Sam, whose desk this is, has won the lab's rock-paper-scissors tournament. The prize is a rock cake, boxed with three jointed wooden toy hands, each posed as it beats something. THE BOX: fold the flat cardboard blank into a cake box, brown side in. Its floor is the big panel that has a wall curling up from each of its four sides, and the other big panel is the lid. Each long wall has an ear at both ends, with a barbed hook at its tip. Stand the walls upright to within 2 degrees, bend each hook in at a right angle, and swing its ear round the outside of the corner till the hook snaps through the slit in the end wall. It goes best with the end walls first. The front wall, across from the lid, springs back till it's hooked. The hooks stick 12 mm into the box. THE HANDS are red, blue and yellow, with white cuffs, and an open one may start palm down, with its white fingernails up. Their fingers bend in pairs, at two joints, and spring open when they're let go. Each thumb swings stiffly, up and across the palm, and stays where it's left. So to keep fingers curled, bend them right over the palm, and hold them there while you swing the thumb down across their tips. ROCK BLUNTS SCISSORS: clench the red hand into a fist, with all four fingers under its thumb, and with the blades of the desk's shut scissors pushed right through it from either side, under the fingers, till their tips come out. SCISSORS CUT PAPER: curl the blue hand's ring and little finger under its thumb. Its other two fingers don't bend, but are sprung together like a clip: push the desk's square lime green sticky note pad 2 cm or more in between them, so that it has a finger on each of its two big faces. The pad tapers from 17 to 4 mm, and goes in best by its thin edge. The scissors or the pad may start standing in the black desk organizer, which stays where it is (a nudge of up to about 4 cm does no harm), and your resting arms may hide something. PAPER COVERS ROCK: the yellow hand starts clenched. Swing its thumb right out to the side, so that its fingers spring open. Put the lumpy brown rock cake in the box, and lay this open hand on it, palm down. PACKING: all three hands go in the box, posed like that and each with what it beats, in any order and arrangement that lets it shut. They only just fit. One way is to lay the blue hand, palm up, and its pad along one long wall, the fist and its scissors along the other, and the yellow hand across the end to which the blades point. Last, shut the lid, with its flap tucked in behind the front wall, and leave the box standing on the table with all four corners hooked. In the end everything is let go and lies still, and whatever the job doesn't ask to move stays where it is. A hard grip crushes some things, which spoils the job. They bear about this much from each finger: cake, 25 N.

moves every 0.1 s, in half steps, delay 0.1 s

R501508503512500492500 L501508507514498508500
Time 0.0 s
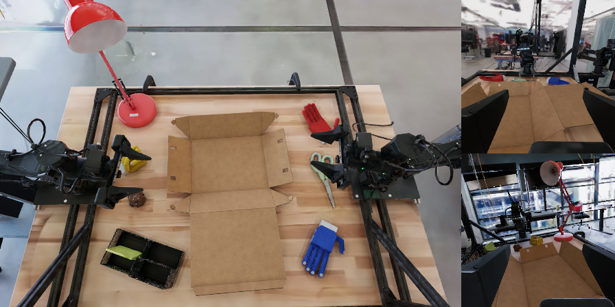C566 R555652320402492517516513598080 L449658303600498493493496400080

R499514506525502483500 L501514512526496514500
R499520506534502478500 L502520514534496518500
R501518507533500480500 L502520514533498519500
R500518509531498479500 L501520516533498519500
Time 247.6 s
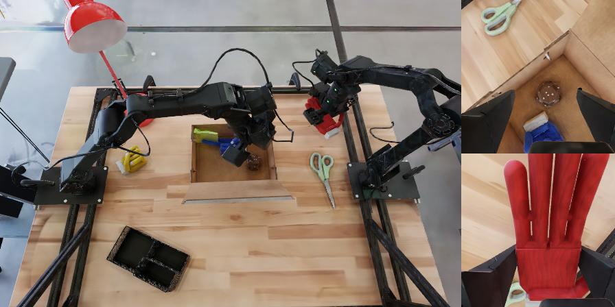C566 R583696366500600497589502546060 L523679329544588484443514419066

L485424442505496489500
L475402429506494487500
L463386417505492485500
L448372408503490479500
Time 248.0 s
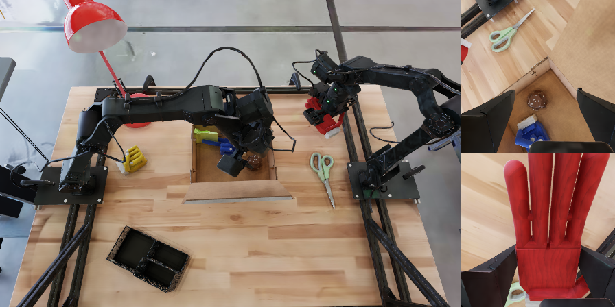C566 R583696366500600497589502546060 L520662316551585488447521418066

L429368406500490476500
L414364410499488473500
L398364416494488471500
L383368424487488470500
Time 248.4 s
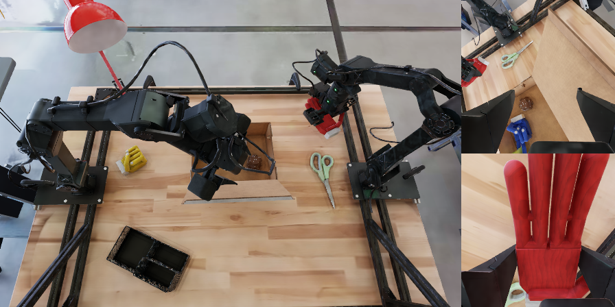C566 R583696366500600497589502546060 L506635297566575493458529414066

L370376438484488468500
L365390454479488469500
L363404473474490470500
L366418489471492471500
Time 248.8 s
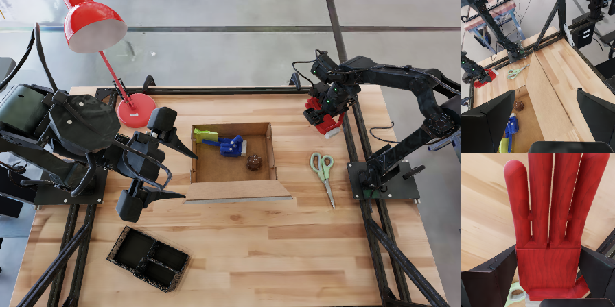C566 R583696366500600497589502546060 L480610285581557491471526408066

L374430502470492473500
L386446514469494477500
L400458520470496480500
L418470526473496483500
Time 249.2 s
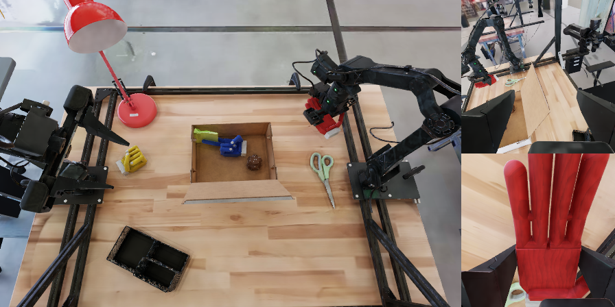C566 R583696366500600497589502546060 L458597285590541486479513403066

L436480526477496487500
L453488520482498492500
L473494512489500495500
L491498505
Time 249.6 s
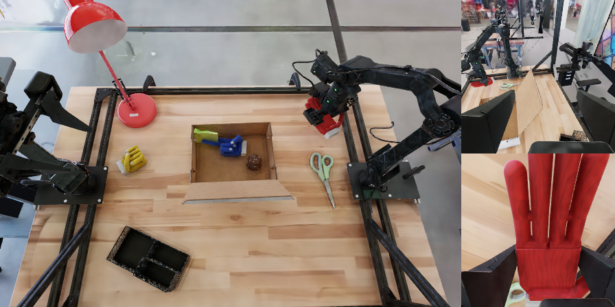C566 R583696366500600497589502546060 L443592290594528481481498402066

hold
hold
hold
hold
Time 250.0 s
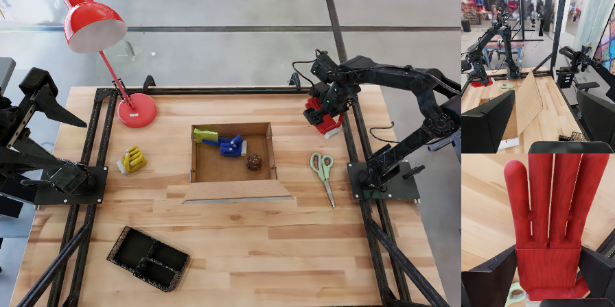C566 R583696366500600497589502546060 L442591291595527482482496402066

L511508490501500503500
L542532466501498512500
L581570438502494521500
L609610416500490529500
L619650403500486533500
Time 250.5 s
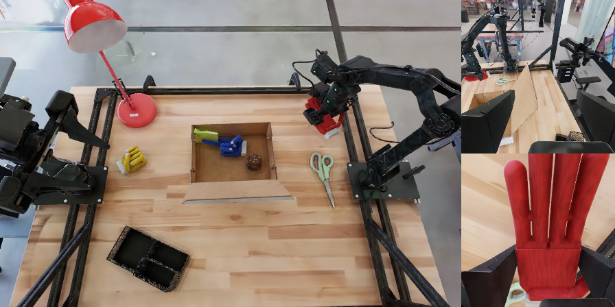C566 R583696366500600497589502546060 L453601282592536484484496401066

L614684405501482536500
L598712415503480537500
L575720433506480536500
L549712454507482532500
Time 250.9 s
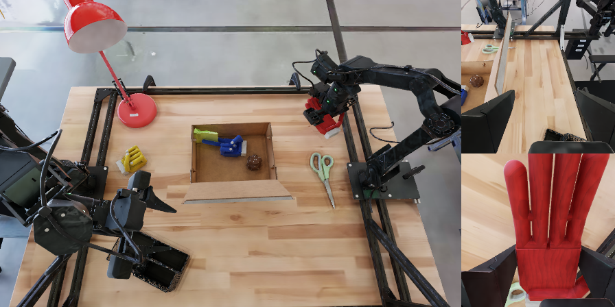C566 R583696366500600497589502546060 L473634265582556494496495400066

L525686474506482525500
L509646489505486518500
L502590496504492511500
L500534500
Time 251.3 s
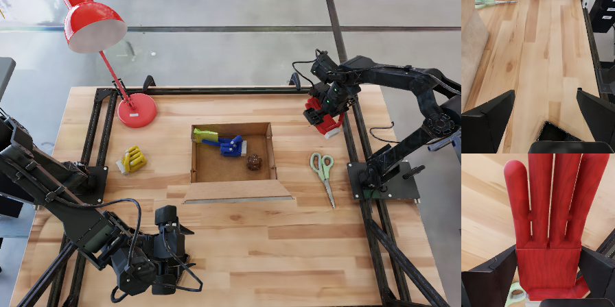C566 R583696366500600497589502546060 L479674259570571506509501400066

L500504500
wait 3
R498500499501498498490
R494498495501490498490
R488496483500480496490
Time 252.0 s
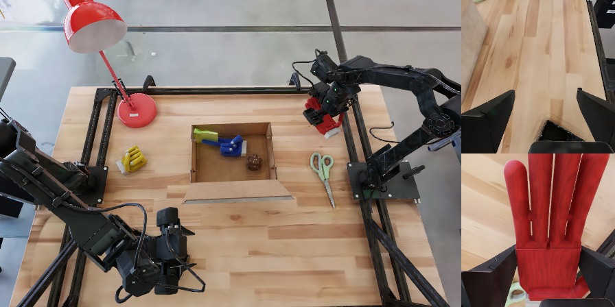C566 R583696366500600497588502547060 L479677259569572507509502400066

R483496475502470492490
R477494468502460490490
R476492461503450488490
R475492453504442486490
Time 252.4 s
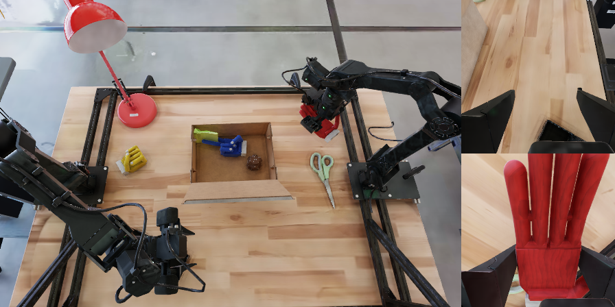C566 R579695361505600499575497566060 L479677259569572507509502400066

R474492446503436484490
R476488443504428482490
R476484441506422483490
R481484436506418481490
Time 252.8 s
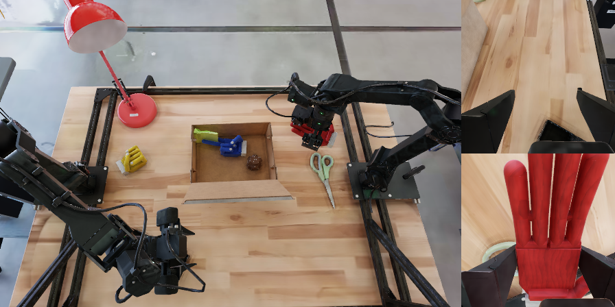C566 R573693351514599506537489592060 L479677259569572507509502400066

R483482435509414480490
R488482435510410478490
R491480439512408479490
R495478438513408477490
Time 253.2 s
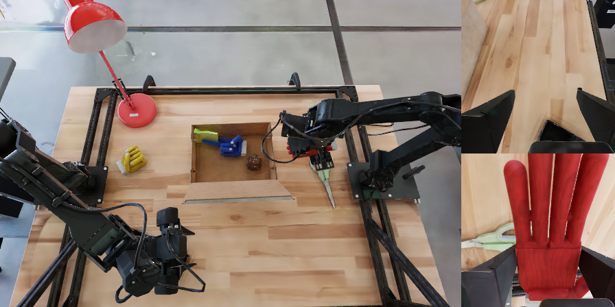C566 R570689338518596522476482595060 L479677259569572507509502400066

R495476438514406478490
R498474442516406479490
R501474445518408480490
R502474448520410481490
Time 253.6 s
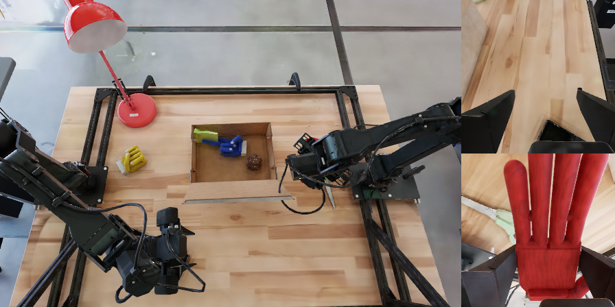C566 R569684325511590541421482559060 L479677259569572507509502400066

R503474451522414481490
R504474453524416482490
R505474456522422486490
R506474459521426488490
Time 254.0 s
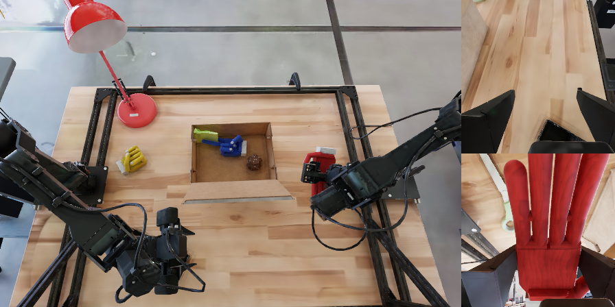C566 R570679315492583555401489501060 L479677259569572507509502400066

R504476462521434488490
R504478467522440490490
R504482471519448493490
R505484474515456496490
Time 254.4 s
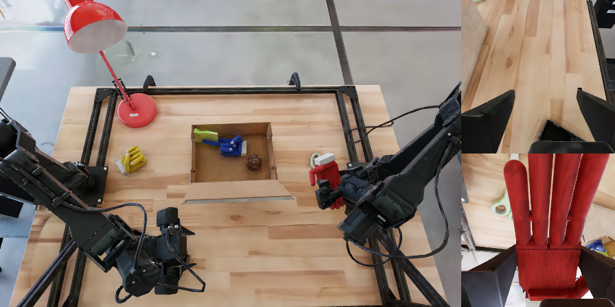C566 R571675307472577558410499457060 L479677259569572507509502400066

R505486480512466497490
R502490486512474499490
R502494492507484499490
R501498498503494499490
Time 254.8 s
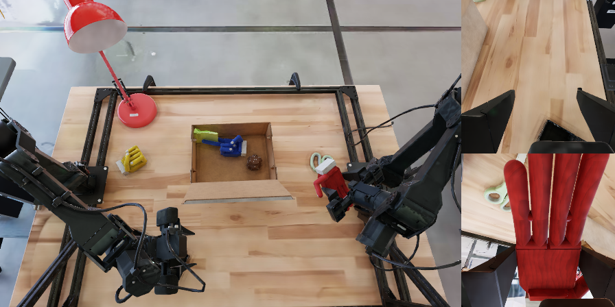C566 R572672303461573556421505438060 L479677259569572507509502400066

hold
hold
hold
hold
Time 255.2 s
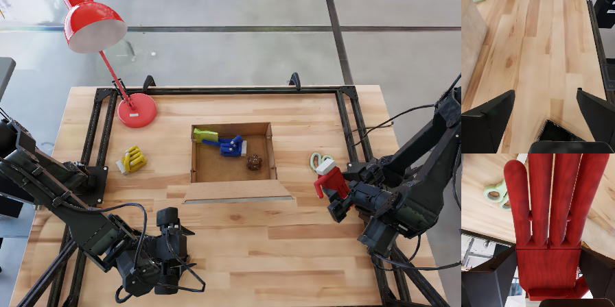C566 R572672303461573556422506437060 L479677259569572507509502400066

R499500497
R497502492501498494490
R491502485501496489490
R487506476499492482490
R482508468499490478490
R476512461497488472490
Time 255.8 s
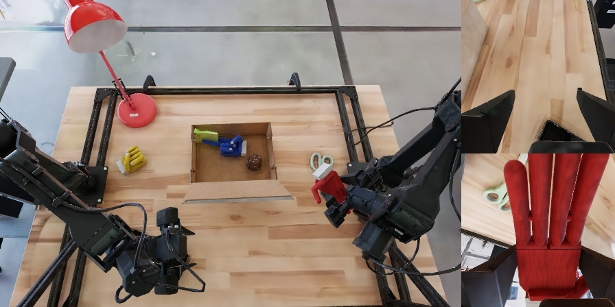C566 R570673301464575555424511435060 L479677259569572507509502400066

R472514456495486472490
R465518451493484468490
R460520449491480467490
R452524445489476466490
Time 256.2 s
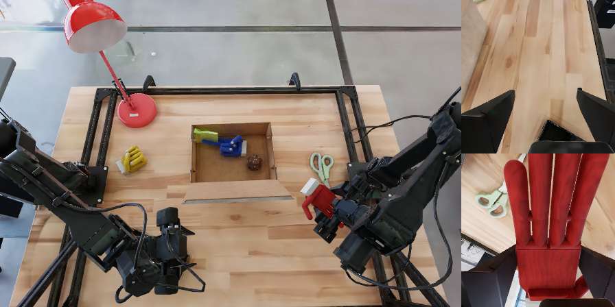C566 R565676292475583550434523428060 L479677259569572507509502400066

R447528443488474468490
R440530444485472471490
R436534447482472472490
R432536447479470473490
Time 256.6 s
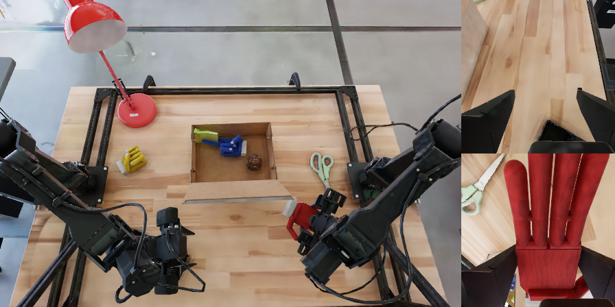C566 R553682280489592537457529415060 L479677259569572507509502400066

R430536451478468477490
R430536457478468481490
R432536462478470486490
R434536467479472488490
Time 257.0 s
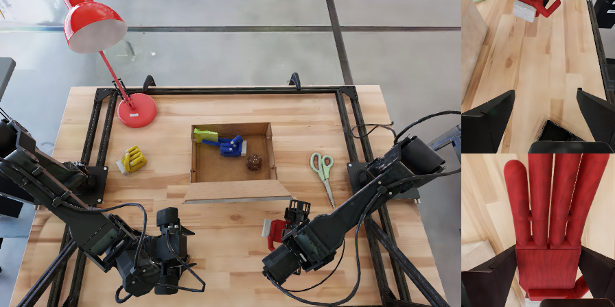C566 R541689271497597523478522405060 L479677259569572507509502400066

R437534474480472491490
R444530479481474494490
R451526482484478497490
R460520486487484499490
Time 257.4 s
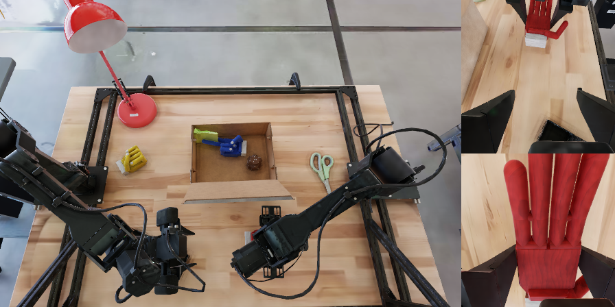C566 R529696266502600510498510401060 L479677259569572507509502400066

R472516489490488498490
R483510494494492499490
R493502497
hold
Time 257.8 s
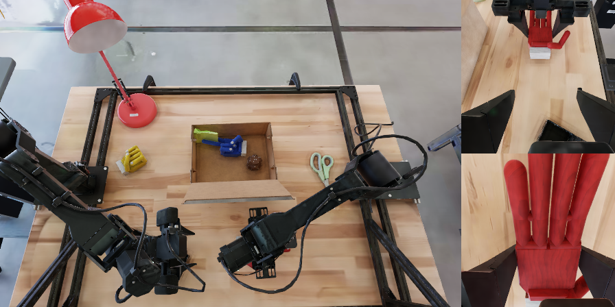C566 R523700264503600502507502400060 L479677259569572507509502400066

hold
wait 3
R500506500
R500510500
R499510502
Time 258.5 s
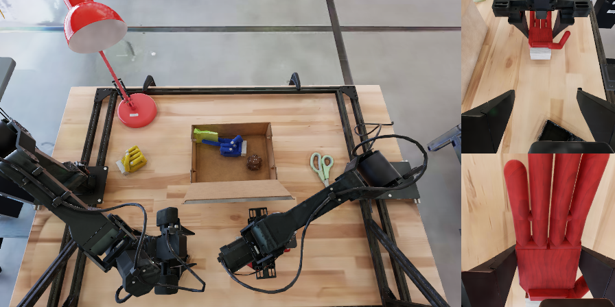C566 R523700264502600502507502400060 L479677259569572507509502400066

R500512500
R500510500
R500510500
R500510500
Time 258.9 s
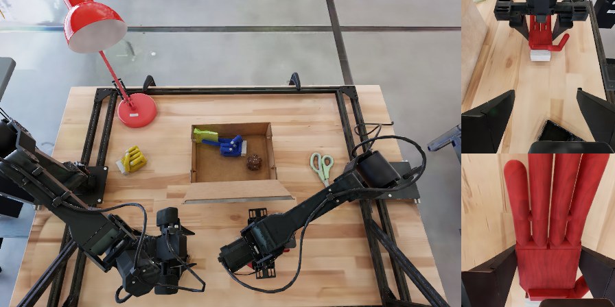C566 R523702264502600502507502400060 L479677259569572507509502400066

R498510499
R500512500
R500508500
R500508500
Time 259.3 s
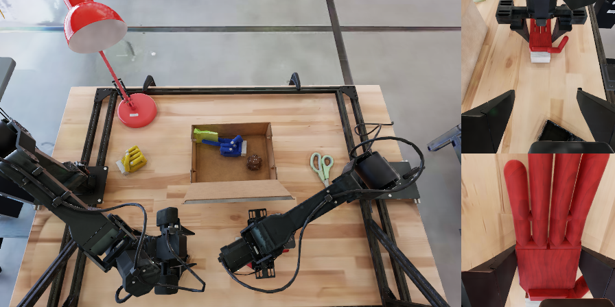C566 R523704264502600502507502400060 L479677259569572507509502400066

R500510500
R500510500
R500506500
R500504500
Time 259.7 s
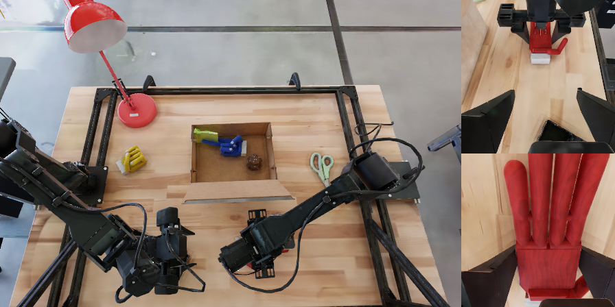C566 R523706264502600502507502400060 L479677259569572507509502400066

hold
R498502499500500500516
R500500500500500500516
R500500500500500500515
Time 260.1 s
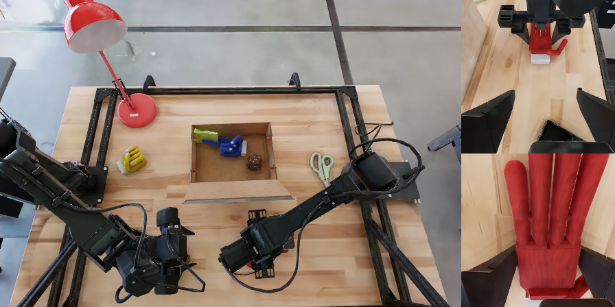C566 R523706264502600502507502400067 L479677259569572507509502400066

hold
hold
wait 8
R500488500
R500476500
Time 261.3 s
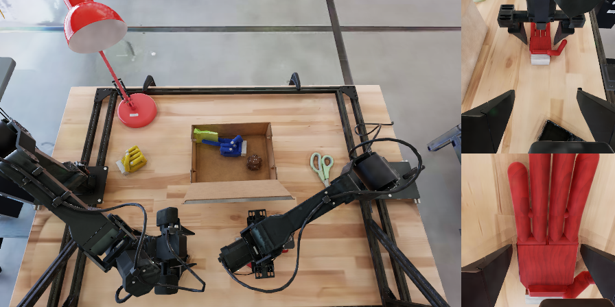C566 R523706264502600502507502400076 L479677259569572507509502400066

R500470500
R500470500
R500478500
R498476499
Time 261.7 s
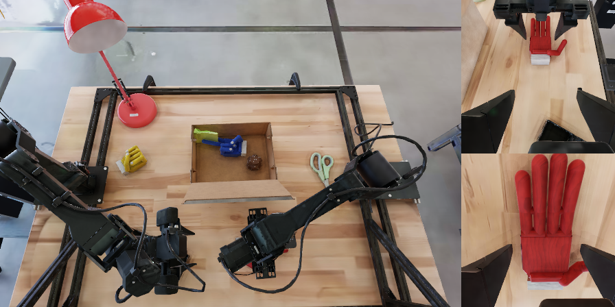C566 R523701264502600502507502400076 L479677259569572507509502400066

R500474500
R498468499
R500470500
R500476500
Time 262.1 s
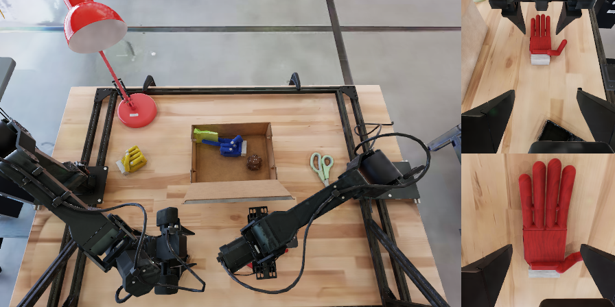C566 R523695264502600502507502400076 L479677259569572507509502400066

R500488500500540500460
R500496500500580500460
R500500500500602500460
R501500498500600500478
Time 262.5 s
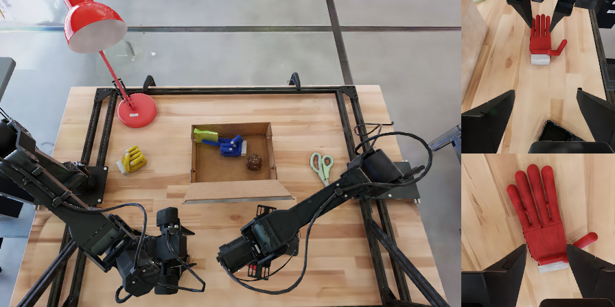C566 R523693264503600502472503404038 L479677259569572507509502400066

R499500497500600500490
R498500499500600500500
R499500502500600500500
R500500500500600500500
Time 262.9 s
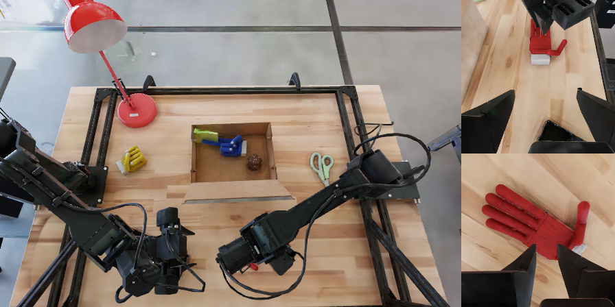C566 R522693264504600502417504445022 L479677259569572507509502400066

R500500500500602500500
R501500498500600500500
R500500500500600500500
R500500500500600500500
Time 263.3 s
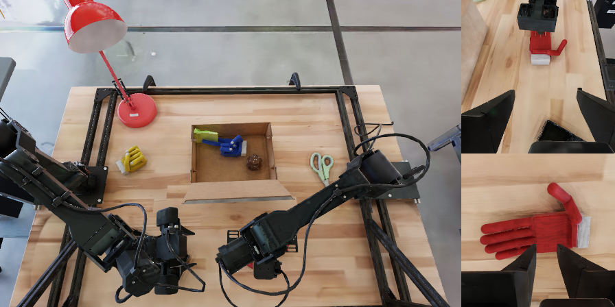C566 R522693265504600501400504503022 L479677259569572507509502400066

R500500500500600500500
R500500500500600500500
R500500500500560500500
R499500497500520500500
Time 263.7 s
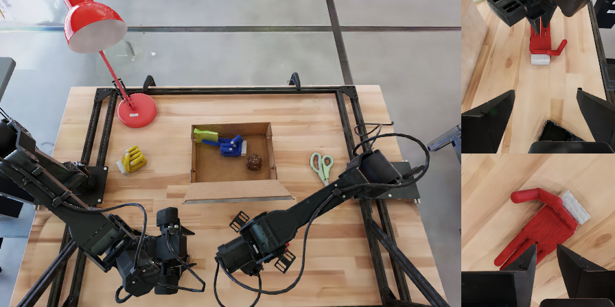C566 R522693265504600500425503566022 L479677259569572507509502400066

hold
hold
hold
hold
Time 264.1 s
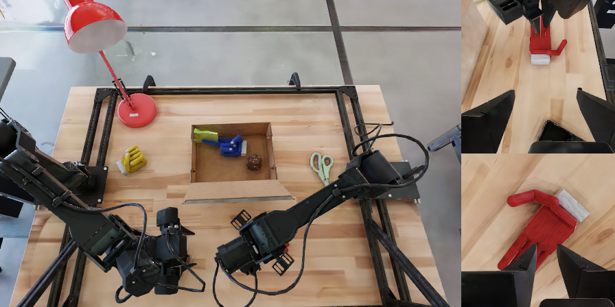C566 R522693265504600500432503573022 L479677259569572507509502400066

R500500500502500505500
R501500498505502513500
R501500494510506522500
R502498492511510534500
R506494492511514543500
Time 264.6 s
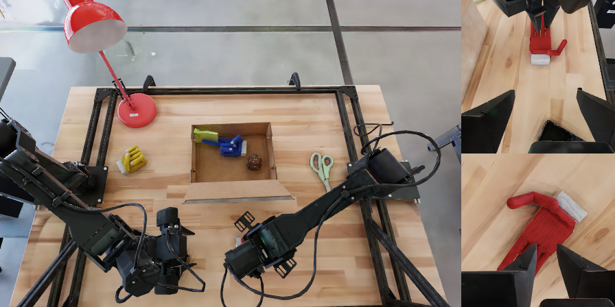C566 R523693264493600504434492574022 L479677259569572507509502400066

R508488493508518550500
R514482493504520554500
R517478497499520555500
R522476499496520553500
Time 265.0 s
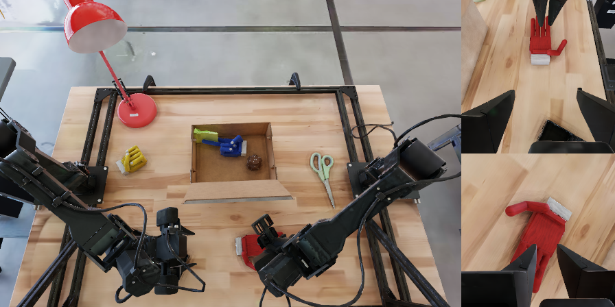C566 R524691263465593511447470579022 L479677259569572507509502400066

R524476505491520549500
R525478507489518543500
R520482509490514533500
R513488506494508519500
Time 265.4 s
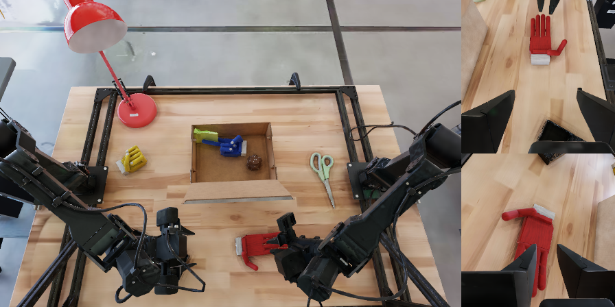C566 R529686263436575514472460587022 L479677259569572507509502400066

R505494502497504507500
hold
hold
hold
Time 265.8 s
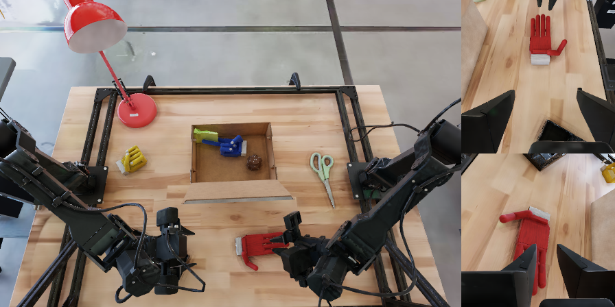C566 R530685264432572514476460589022 L479677259569572507509502400066

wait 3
R504502500499500502500
R517510497493500506500
R530518492488502512500
R545528492481506518500
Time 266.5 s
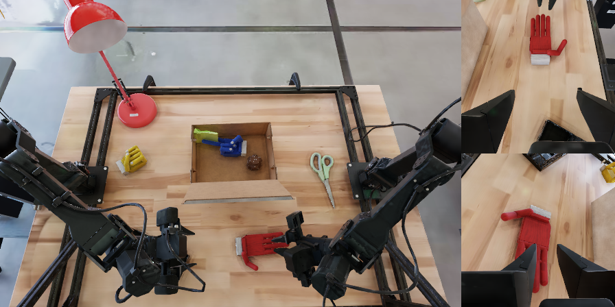C566 R532686264431571513477461589022 L479677259569572507509502400066

R555530494475506521500
R564532500470506522500
R567528507468506523500
R568526516467504520500
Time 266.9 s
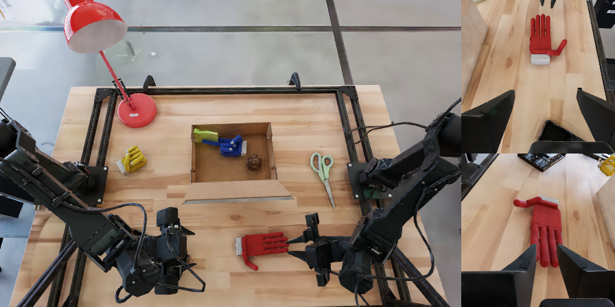C566 R544692263420561504486476596022 L479677259569572507509502400066

R561520521466504517500
R551516523470502513500
R538512522478502510500
R522506514486502507500
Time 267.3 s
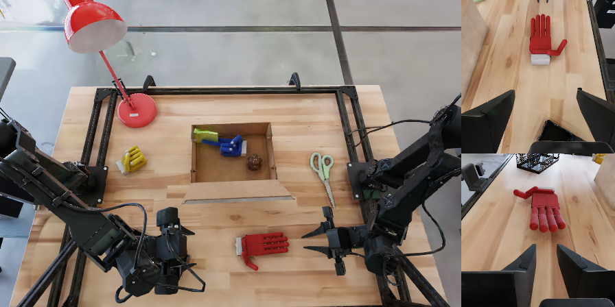C566 R555696267414551493490496599022 L479677259569572507509502400066

R508502506494500504500
hold
hold
hold
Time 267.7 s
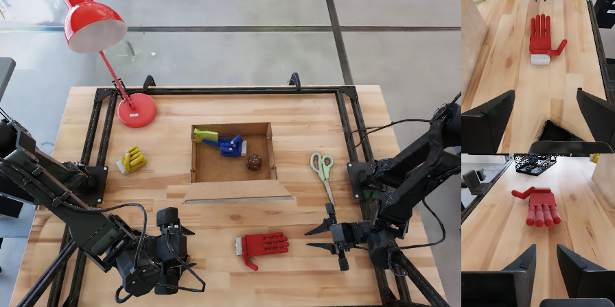C566 R557696268413548492491500600022 L479677259569572507509502400066

hold
L523520502
L546540506
L554546507
L552546506
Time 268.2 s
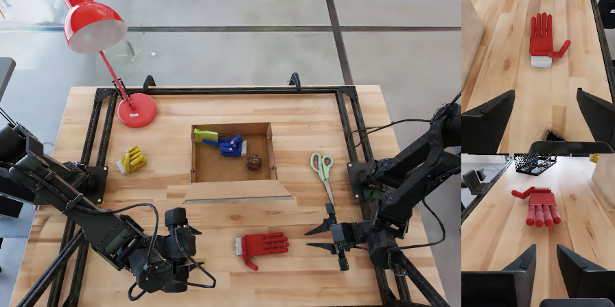C566 R557696268413548492491500600022 L484682260569572508510501400066

L552548506
L549542507
L530526503
L524520500
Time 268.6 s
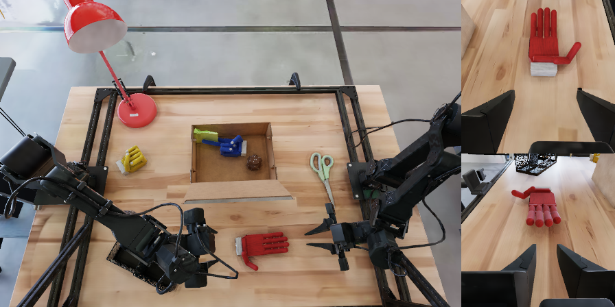C566 R557696268413548492491500600022 L494691262569572508510501400066

L524522500
L525522503
L521516503
L517512501
